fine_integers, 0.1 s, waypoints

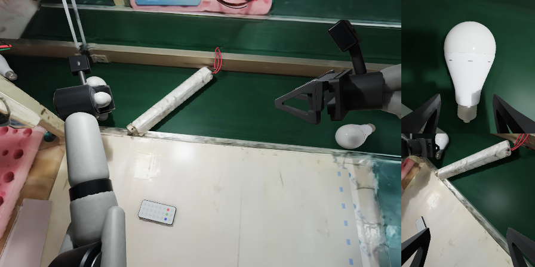R 494 -165 214, 26 75 -61, 61 -62 -50, 81. L 575 321 41, 50 37 -78, 38 -91 -19, 55. Camera 265 -15 564, 39 4 -92, 6 -100 -2
49386,-16479,21400,-22219,-6391,-6490,8070,57535,32085,4142,-26697,-4480,-8512,5468

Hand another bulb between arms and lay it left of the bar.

49420,-16408,21443,-22245,-6396,-6499,8267,53709,27057,9789,-28189,-1775,-11133,5504
